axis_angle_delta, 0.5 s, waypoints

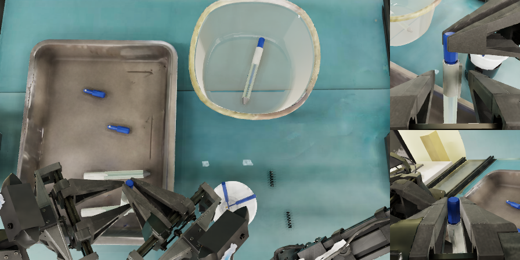R -79 85 209, 69 72 0, 67 -65 -36, 11. L -88 105 177, 41 -85 -33, -88 -46 10, 31. Camera -157 -4 812, 26 0 -97, 1 -100 0

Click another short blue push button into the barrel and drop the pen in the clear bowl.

right position: 0.7 -0.4 0.2; rotation: -0.99 0.11 -0.05 1.2; gripper: 0.0
left position: -1.8 3.7 1.0; rotation: 0.97 0.11 -0.21 2.6; gripper: 3.1
